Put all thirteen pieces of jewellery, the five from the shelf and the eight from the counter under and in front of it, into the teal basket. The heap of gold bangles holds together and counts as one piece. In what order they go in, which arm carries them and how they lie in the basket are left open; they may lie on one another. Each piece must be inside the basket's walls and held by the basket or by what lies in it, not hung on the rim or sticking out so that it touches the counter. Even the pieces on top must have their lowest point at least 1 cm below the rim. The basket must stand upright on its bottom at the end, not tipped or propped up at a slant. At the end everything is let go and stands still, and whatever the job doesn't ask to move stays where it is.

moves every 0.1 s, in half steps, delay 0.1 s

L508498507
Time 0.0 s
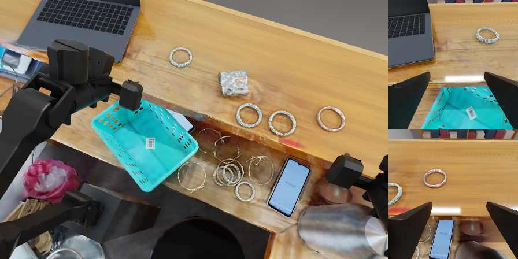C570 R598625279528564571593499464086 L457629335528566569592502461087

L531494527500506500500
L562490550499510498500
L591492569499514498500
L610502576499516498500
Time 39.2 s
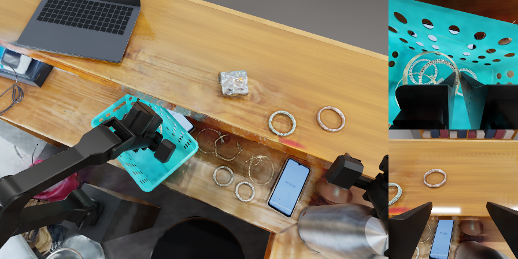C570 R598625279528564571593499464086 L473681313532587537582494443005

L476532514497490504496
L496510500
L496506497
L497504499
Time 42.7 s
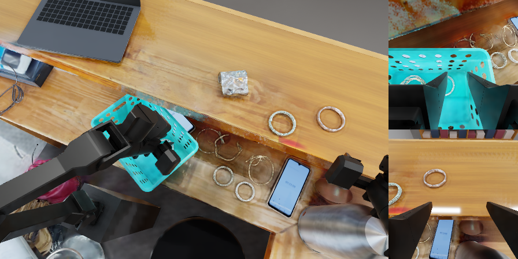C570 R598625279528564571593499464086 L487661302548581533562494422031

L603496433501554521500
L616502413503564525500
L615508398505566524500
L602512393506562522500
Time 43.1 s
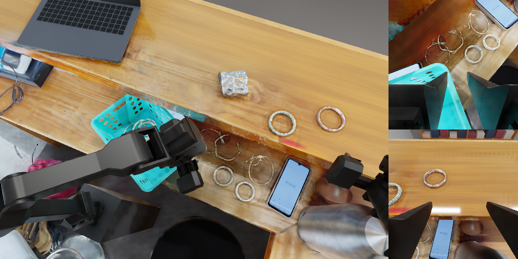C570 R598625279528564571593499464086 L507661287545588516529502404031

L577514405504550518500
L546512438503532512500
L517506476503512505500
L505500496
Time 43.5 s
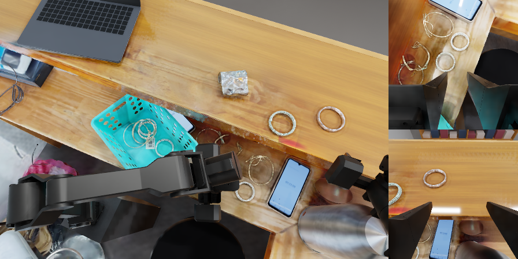C570 R598625279528564571593499464086 L520664271539592505498506400031

hold
hold
hold
L505508506499498503500
L517528516494492512500
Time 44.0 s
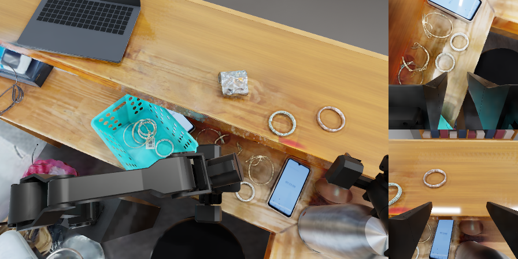C570 R598625279528564571593499464086 L521664271538592506498507400031

L528550531492484520500
L533570540489480528500
L529578542490478529500
L520574537491480527500
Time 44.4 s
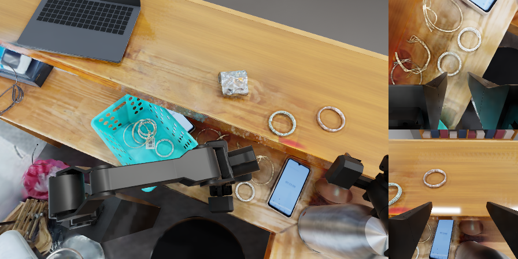C570 R598625279528564571593499464086 L526675277524597504508502400031

L513550523494488516500
L505520511498496505500
L502502504
hold
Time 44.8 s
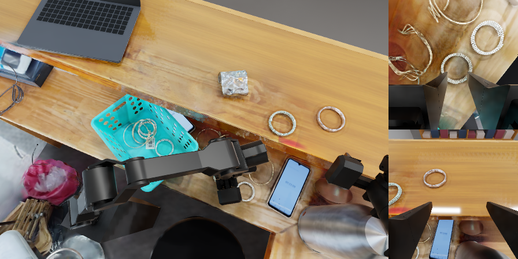C570 R598625279528564571593499464086 L528684281513599502516500401031

hold
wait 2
L500500500500500500540
L500502500501500502540
L501502502500500500540
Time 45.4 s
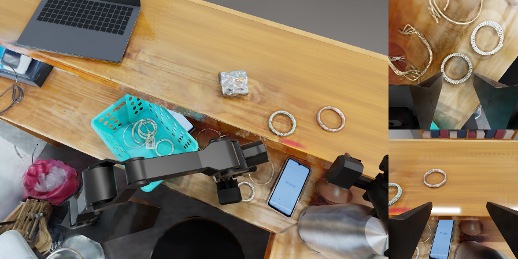C570 R598625279528564571593499464086 L528684281514599502515500401056

L499504498500500500520
L499504498500500500505
L500504500
L503512501
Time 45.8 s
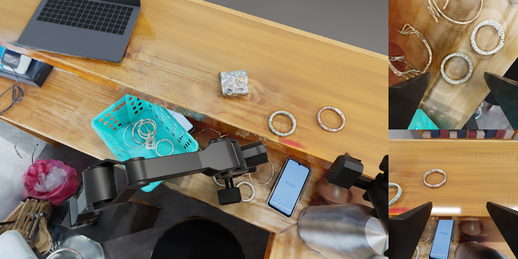C570 R598625279528564571593499464086 L528684281513599502515500401086

L503520501
L503524501
L501522502
L500522500
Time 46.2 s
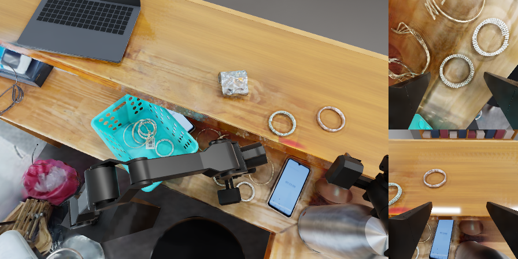C570 R598625279528564571593499464086 L528687281513599502515500401086

L502520499
L501516502
L500512500
L502514499
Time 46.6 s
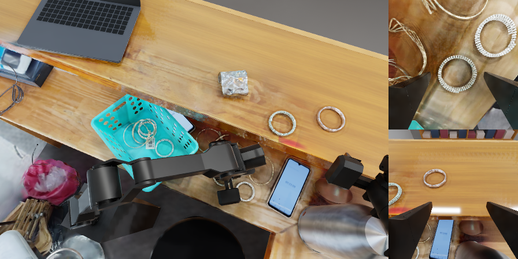C570 R598625279528564571593499464086 L528691281514599502515500401086

L502516499
L501512497
L500508500
L503508501
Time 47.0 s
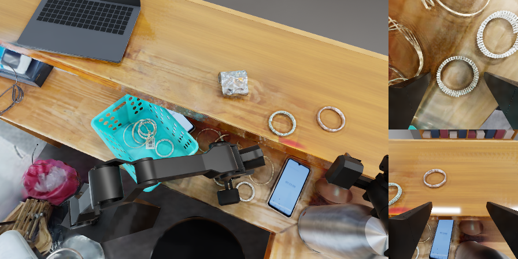C570 R598625279528564571593499464086 L528693281513599502515500401086

L500508500
L500504500500498500460
L500502500500498500460
L500500500500500500460
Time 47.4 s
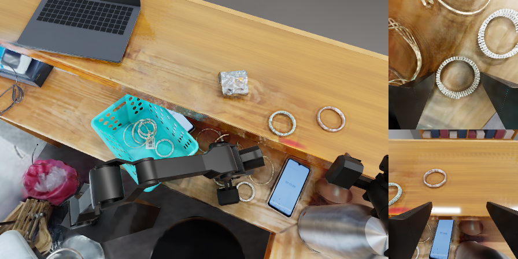C570 R598625279528564571593499464086 L529694281514599502515500401065

L500500500500500500460
L501500502500500500460
L500500500500500500460
L500488500
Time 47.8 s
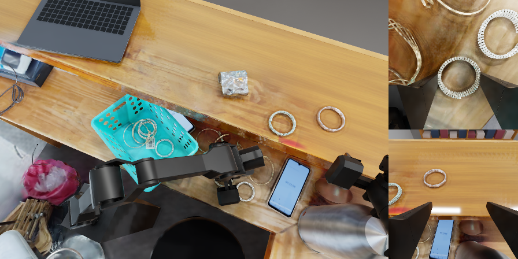C570 R598625279528564571593499464086 L529694281514599502515500401058

L497478499
L497470499
L500480500
L500492500
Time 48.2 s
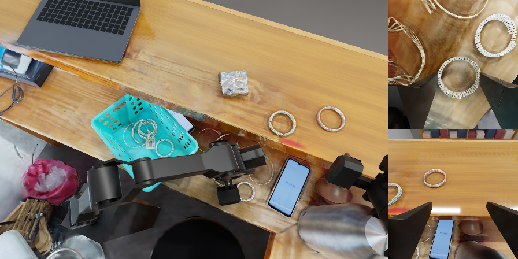C570 R598625279528564571593499464086 L528690281513599502515500401058

hold
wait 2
L496466491499502498490
L477394471502510495490
L454340455505514491490
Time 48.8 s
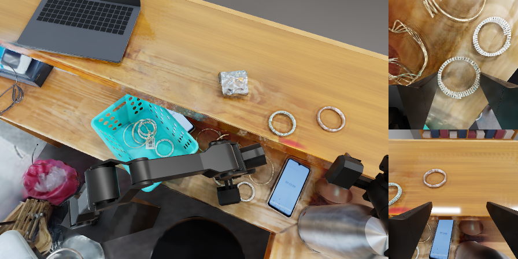C570 R598625279528564571593499464086 L528685280514599502514500401058

L453362458505512491490
L475436481502506495490
L493488495
hold
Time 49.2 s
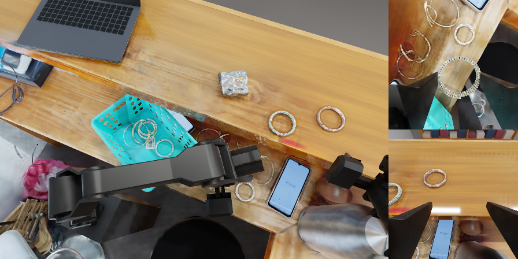C570 R598625279528564571593499464086 L521663274519598503508501400058

hold
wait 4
L486498513500496500490
L454488547499484498490
L407480584500468496490
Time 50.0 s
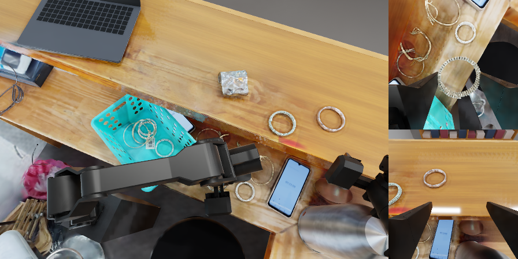C570 R598625279528564571593499464086 L519663276519598503510501400058

L365478603501456493490
L340484597501450493490
L332494576501448493490
L346506550501452493490
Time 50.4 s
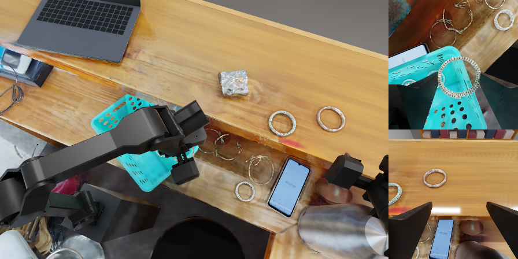C570 R598625279528564571593499464086 L492659295521597510540501408058

L377512526502462495490
L423510510503476496490
L468504502502490499490
L496500500
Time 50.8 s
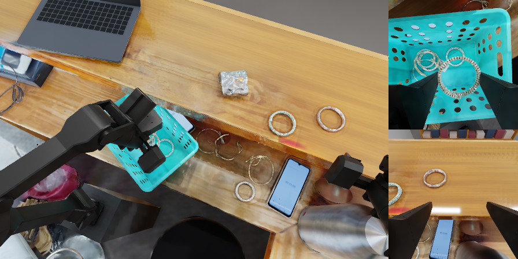C570 R598625279528564571593499464086 L471661300521596516560500420058

hold
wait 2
L497540504494498505490
L486628509482496518490
L463694498473494526490
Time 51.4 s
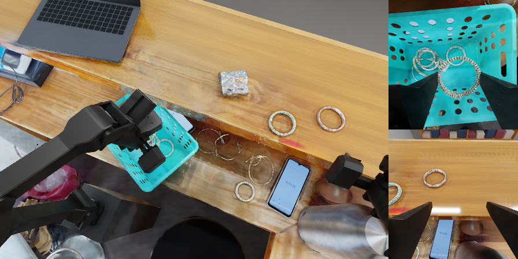C570 R598625279528564571593499464086 L470667301519597513560499420058

L456666483476494523490
L476576487489496510490
L496514497
L496506497
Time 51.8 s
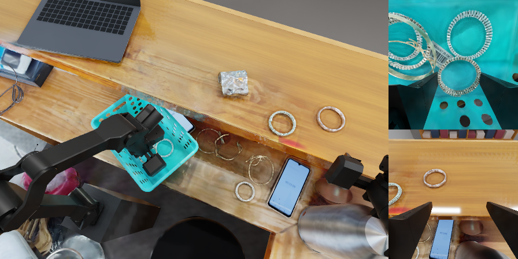C570 R598625279528564571593499464086 L465690299508600502563497423058

L498504496
L496506497
L496506497
L496506497
L496506497
L498506496
L496504497
L496506497
L496506497
L498504496
L496504497
L496506497
L498506496
L496504497
L496504497499500503530
L496502497499500503530
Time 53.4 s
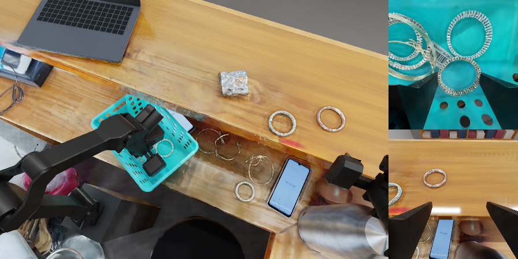C570 R598625279528564571593499464086 L465690299508600502563497422058

L498502496496500502528
L499500498498500501507
hold
hold
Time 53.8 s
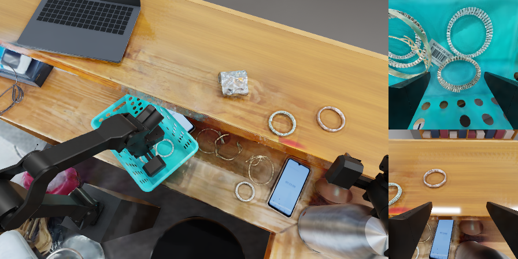C570 R598625279528564571593499464086 L464691299506600501563497422087

hold
hold
L515468513507500492500
L547392528526496476500
L563324530539494461500
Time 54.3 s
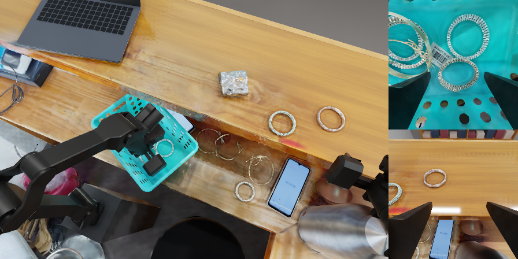C570 R598625279528564571593499464086 L466686300510599505563498422086

L547342515532494465500
L517422503515498484500
L504484498
hold
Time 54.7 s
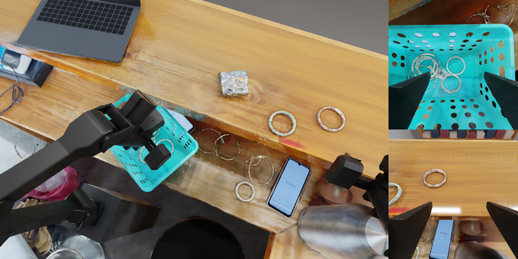C570 R598625279528564571593499464086 L474663303528593522565499424086

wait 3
L513498498499504498500
L550492489499516498500
L599486475496532497500
L637482452496542495500
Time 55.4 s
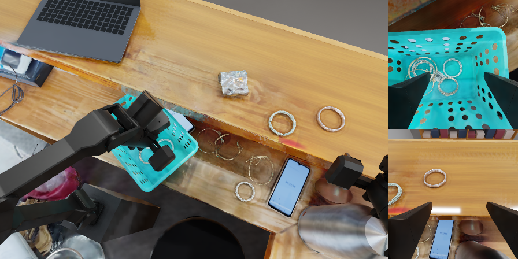C570 R598625279528564571593499464086 L481662302529594520559498420086

L657486429496548495500
L659492406496550495500
L643498396496548495500
L611502402496538495500
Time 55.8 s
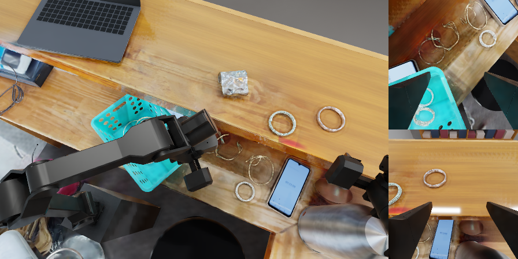C570 R598625279528564571593499464086 L511660286536593506530494405086

L566504435497524499500
L526502472497508499500
L505500496
hold
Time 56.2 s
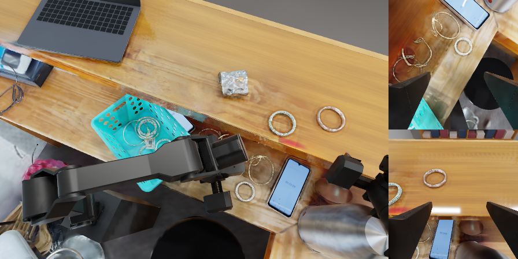C570 R598625279528564571593499464086 L522661275537593499516492402086

hold
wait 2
L516512501502502499500
L554546505506504499500
L591590509510506497500
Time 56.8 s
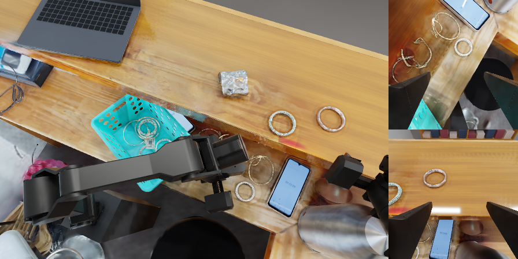C570 R598625279528564571593499464086 L525663276538592499515492401086

L605618507512506497500
L594616501512506497500
L560582500508504498500
L525536501
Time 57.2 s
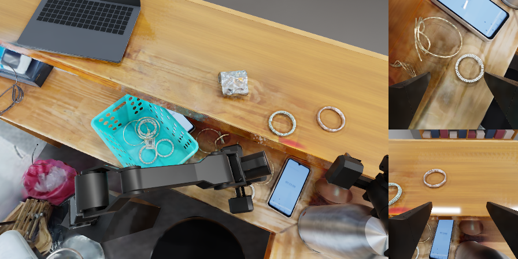C570 R598625279528564571593499464086 L543685276540592504511499401086

L506506504
hold
hold
hold
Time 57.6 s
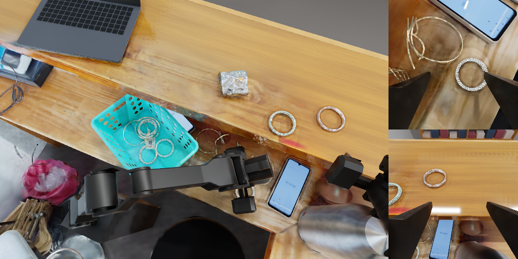C570 R598625279528564571593499464086 L544687276540592505511500401086

L500500500500502500460
L500502500500500500460
L500504500500500500460
L498506501500500500482
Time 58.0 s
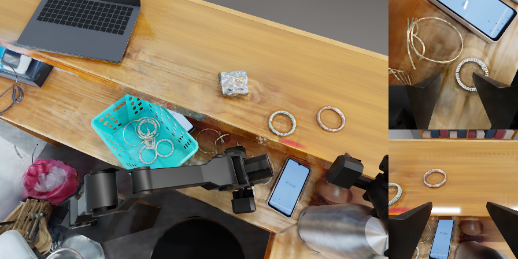C570 R598625279528564571593499464086 L545687276540592504510500401038

L499506498
L500504500
L500502500
L500504500
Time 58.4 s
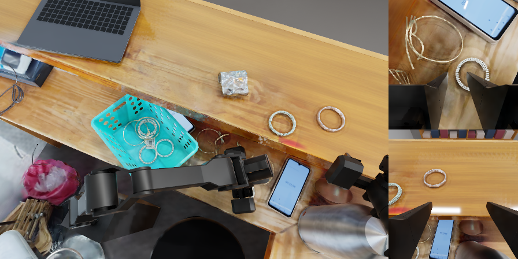C570 R598625279528564571593499464086 L544688276540592504510500401029

L500512500
L503516501
L503514501
L504512500
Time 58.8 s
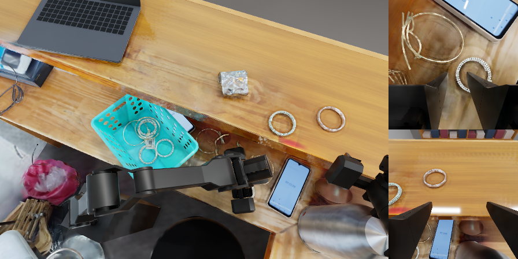C570 R598625279528564571593499464086 L545690276540592504510500401030

L502514499
L503514501
L502508499
L500508500
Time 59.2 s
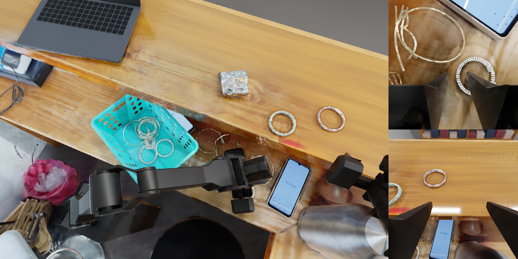C570 R598625279528564571593499464086 L545693276540592504510500401030

L502508499
L502508499
L499504498500500500470
L500502500500500500470
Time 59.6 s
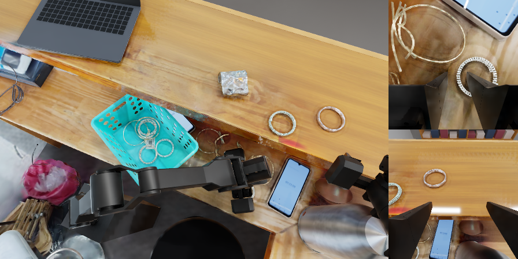C570 R598625279528564571593499464086 L545694276540591504510500401023

L500502500500500500484
hold
hold
hold
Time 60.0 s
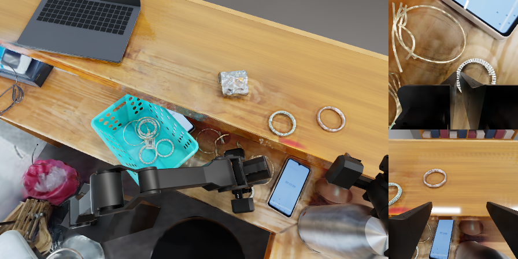C570 R598625279528564571593499464086 L545694277540591505510500401003

L497490499
L496478500
L496470500
L500478500
L500490500
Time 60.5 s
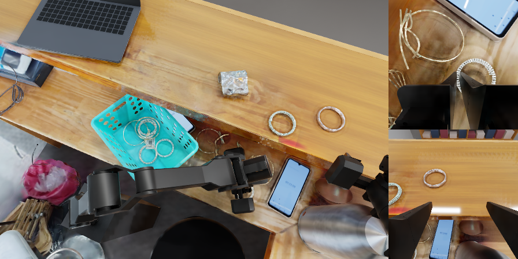C570 R598625279528564571593499464086 L544690276540592505510500401003

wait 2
L503496501
L493482499497498499498
L474444497496492495498
L447406492492486493498
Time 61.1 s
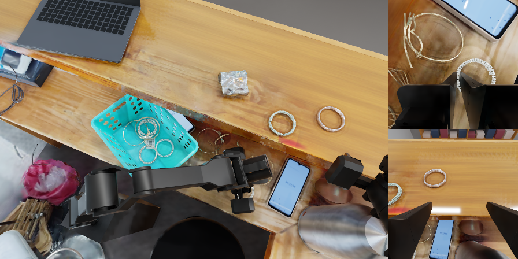C570 R598625279528564571593499464086 L543687276540591504511500401003

L430390487490480494498
L430402487488482494498
L448438489492488497498
L476474496496496497498
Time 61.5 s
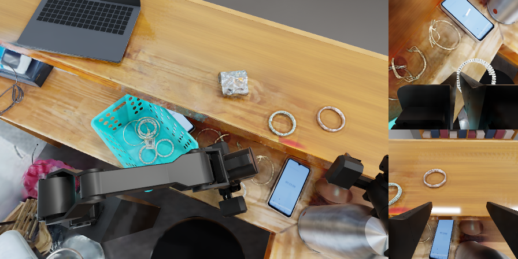C570 R598625279528564571593499464086 L531667274544590504523493403003

L495494498
hold
hold
hold
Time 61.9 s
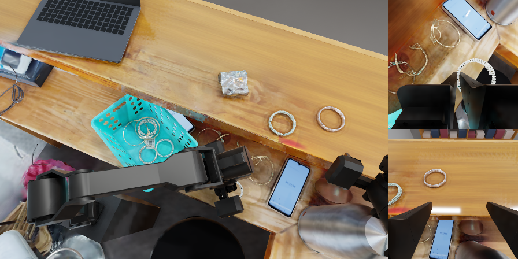C570 R598625279528564571593499464086 L530666274544590503524492403003

L491496513500496500498
L462488545501486497498
L422478586502472495498
L384472614505460491498
L357476618506454490498
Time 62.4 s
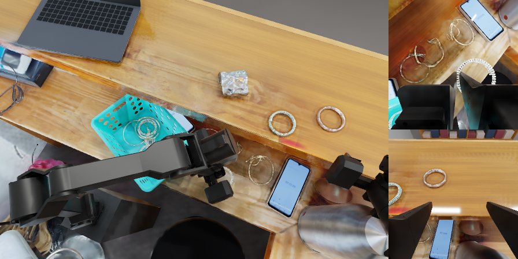C570 R598625279528564571593499464086 L519662285546588510536492407003

L341486603506450490498
L341496581506452490498
L356504556507456492498
L388506534506466495498
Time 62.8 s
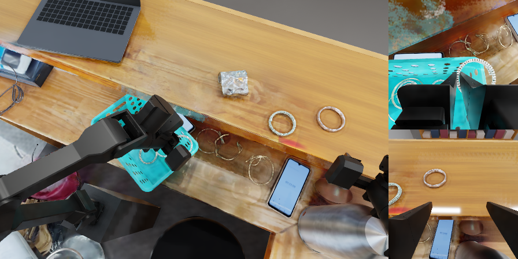C570 R598625279528564571593499464086 L488659305545584530564492424003

L431504518505480496498
L474502506502492499498
L496500500
L503498501
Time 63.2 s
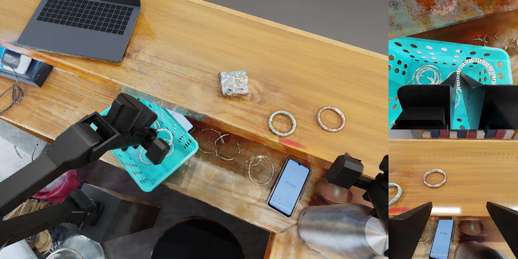C570 R598625279528564571593499464086 L477660308543582537573493432003

hold
hold
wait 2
L504516505499504503498
L511558513497514508498
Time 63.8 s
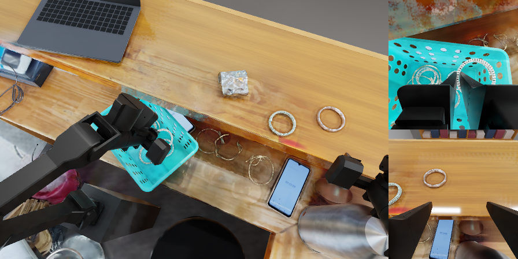C570 R598625279528564571593499464086 L477660308543583537573493432003

L514608515494524516498
L511636510492532520498
L504628500491530518498
L498588496494522512498
